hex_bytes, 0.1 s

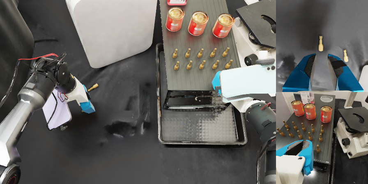R 266 671 349, -8 57 82, 99 0 10, 6. L -160 830 313, 11 99 12, -36 -8 93, 26. Camera 886, 1 92 40, 100 -2 0

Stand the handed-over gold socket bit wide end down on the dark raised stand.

7F07FD80C80280E7FDFFF8047FC84181F80B810D03
